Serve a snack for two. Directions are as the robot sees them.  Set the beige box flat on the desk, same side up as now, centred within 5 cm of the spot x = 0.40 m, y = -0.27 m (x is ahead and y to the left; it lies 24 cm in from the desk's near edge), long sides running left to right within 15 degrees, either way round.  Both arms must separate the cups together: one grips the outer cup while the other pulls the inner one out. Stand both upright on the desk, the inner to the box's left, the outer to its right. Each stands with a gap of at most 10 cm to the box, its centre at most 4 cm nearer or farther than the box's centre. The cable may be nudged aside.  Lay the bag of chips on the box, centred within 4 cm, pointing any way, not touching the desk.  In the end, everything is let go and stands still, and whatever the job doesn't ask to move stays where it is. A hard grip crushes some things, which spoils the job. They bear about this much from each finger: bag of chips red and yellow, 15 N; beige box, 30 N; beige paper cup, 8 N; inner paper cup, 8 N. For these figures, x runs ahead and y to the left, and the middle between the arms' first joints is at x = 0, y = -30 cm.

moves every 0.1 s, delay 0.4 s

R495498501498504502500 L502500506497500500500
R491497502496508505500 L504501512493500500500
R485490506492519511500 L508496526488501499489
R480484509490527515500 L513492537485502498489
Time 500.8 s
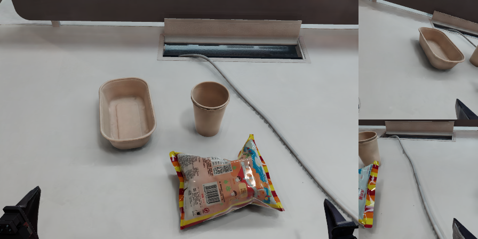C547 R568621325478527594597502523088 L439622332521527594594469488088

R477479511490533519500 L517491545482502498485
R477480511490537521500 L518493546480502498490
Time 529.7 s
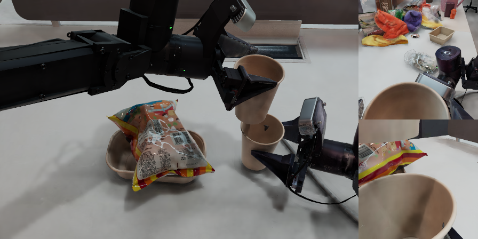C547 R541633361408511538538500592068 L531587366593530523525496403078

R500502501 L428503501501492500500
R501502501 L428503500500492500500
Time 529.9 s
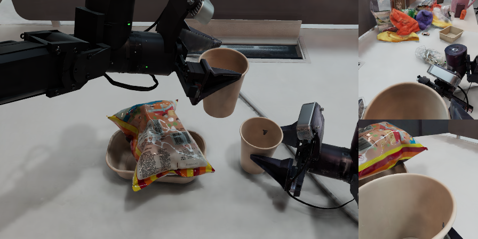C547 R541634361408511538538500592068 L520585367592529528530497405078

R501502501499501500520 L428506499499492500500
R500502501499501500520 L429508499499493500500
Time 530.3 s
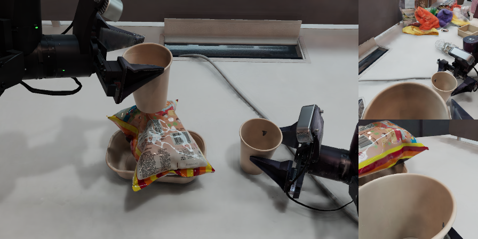C547 R541635361408510538538498593069 L487584369586527543545497411078

R505499499 L455542498500493500500
R510498497 L466548500501494500500
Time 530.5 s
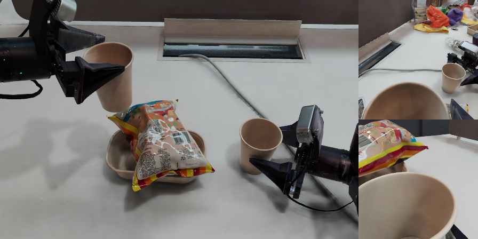C547 R541635361408510538538499593081 L476584369584527548550497414078

R520495492 L482552500
R526492487 L492554500
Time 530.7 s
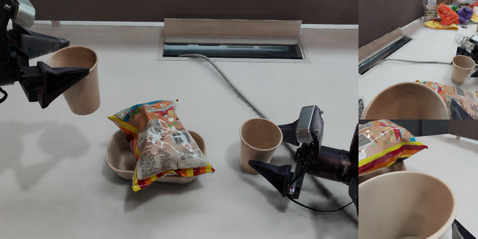C547 R541635361408510538538498592087 L463587369580528553556497417078

R530492485 L499550500
R530492484 L500545500
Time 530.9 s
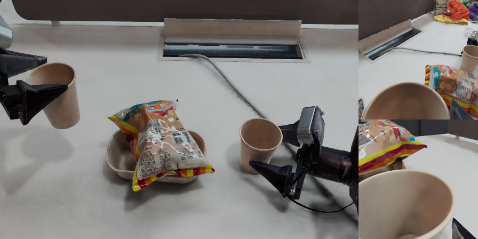C547 R542636361408510539539499592087 L454596368577528557561496421078

R522494487 L500533499
R514496490 L500524499
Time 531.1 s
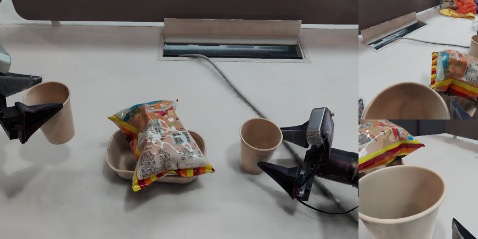C547 R548634359409510540540499592087 L451609368576528559562495422078

R505498493 L500514499
R500499496 L501510498
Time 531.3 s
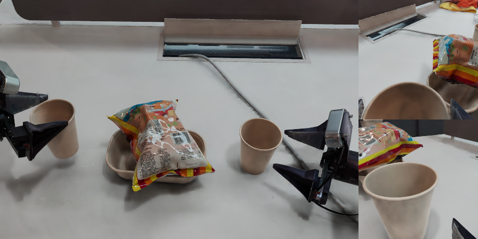C547 R553633358409510540540498592087 L451616368576528559562495422078

R499499498 L501506497
R499498498 L501504497
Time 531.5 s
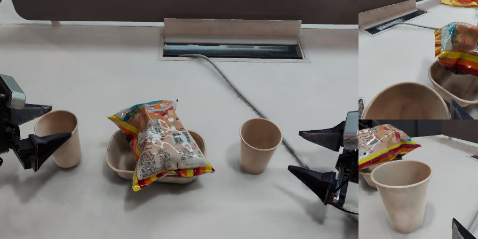C547 R558632356409510540540498591087 L450622368576528559562497422078

R499498498 L501504497
R499499498 L501504497
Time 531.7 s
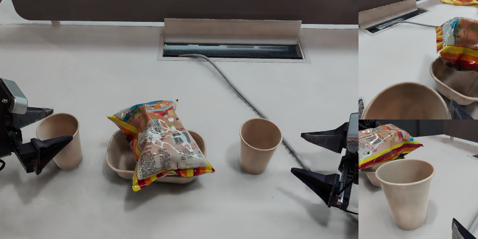C547 R558632355409510540540498592087 L450624369576527559562497422078

R499498498 L501504497
R499498498 L501504497
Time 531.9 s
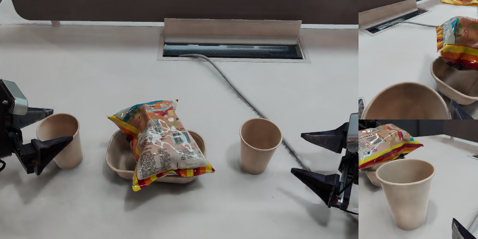C547 R558632355409510540540498592087 L450624369576527559562498422078

R499498498 L501504497
R499498498 L501504497
R499498498 L501504497
L500503497
L500503498
L500503499
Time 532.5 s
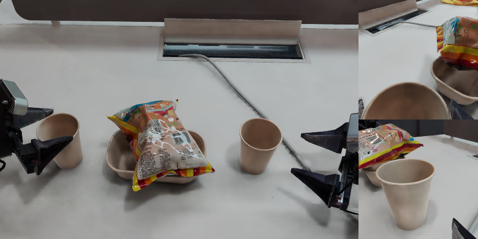C547 R558632355409510539539499592087 L451624369576527559562497422078

L500502499
L500502499
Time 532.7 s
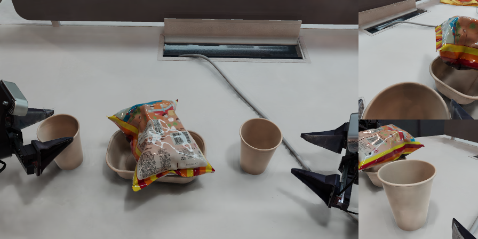C547 R558632355408509539539499592087 L451624368576527559562498421078

L500503499
L500503499
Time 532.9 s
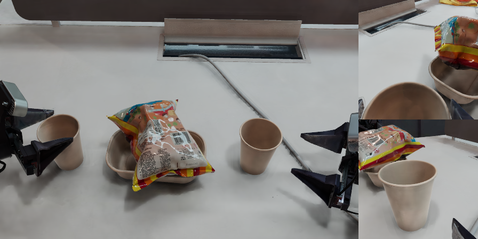C547 R558631354408509539539499592087 L451624368576527559561498421078

L500502499
L500502499
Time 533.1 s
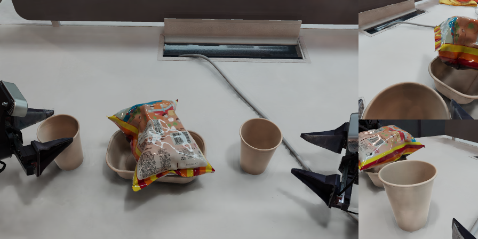C547 R558631354408509539539499592087 L451624368577527559561498421078

L500502499
L500503499
L500503499499499500514
L499502499499499500510
L499501500499499500506
hold
L496498499
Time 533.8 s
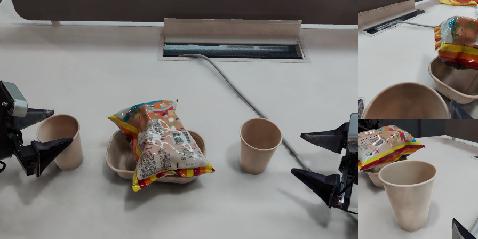C547 R558631354408509539539499592087 L451624368577527559561498421080

L493495496
L486488490
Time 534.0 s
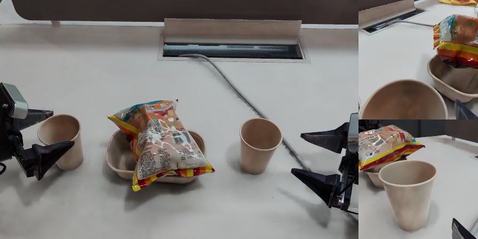C547 R558631354408509539539499592087 L451625368577527558561497421087

L481484485
L480482483
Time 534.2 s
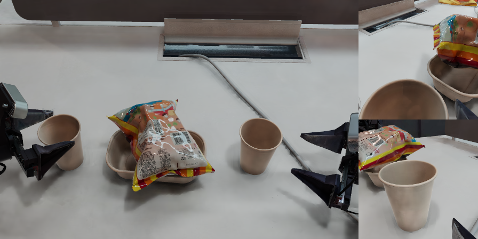C547 R558631354408509539539499592087 L451625368577527558561497421087

L481482483
L486486486
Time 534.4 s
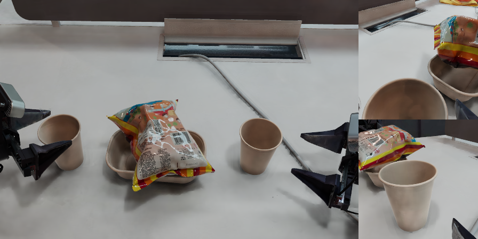C547 R558631354408509539539499592087 L449623367576527559562497422087

L490491489
L496496494
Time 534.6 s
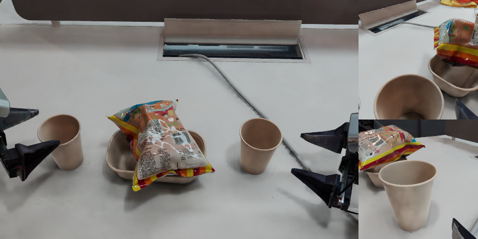C547 R558631354408509539539499592087 L444619363576527560563497422087

L500497497
L501497499
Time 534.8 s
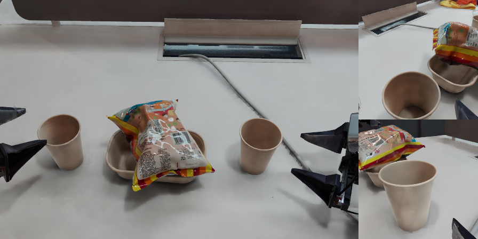C547 R558631354408509539539499592087 L441617361575527560563497422087

L500497500
L500498500
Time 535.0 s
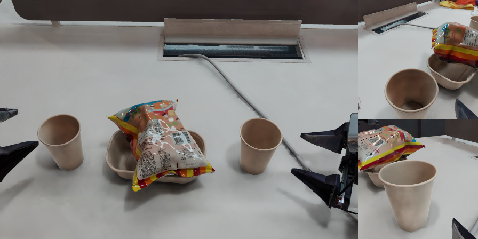C547 R558631354408509539539499592087 L439616359576527559562496422087

L500498500
L501498499
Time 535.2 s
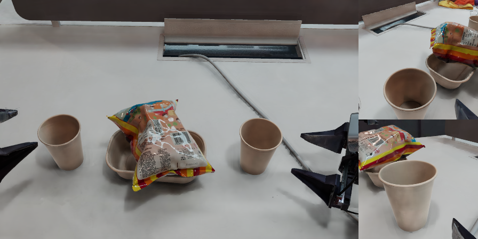C547 R558631354408509539539499592087 L439616359576527559562496422087

L501498499
L501498500
hold
L500498500
L500498500
L500498500
L500498500
L500498500
L500498499
L501498499
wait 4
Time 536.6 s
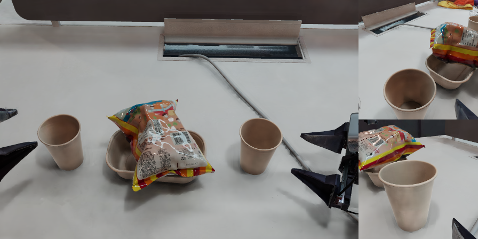C547 R558631354408509539539499592087 L439615359576527559562496422087

hold
hold
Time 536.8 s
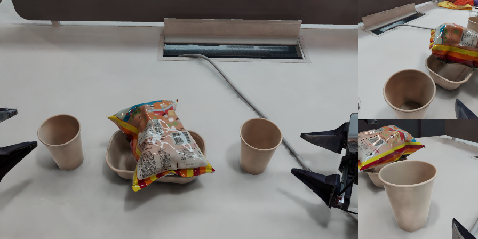C547 R558631354408509539539499592087 L439615359576527559562497421087

done
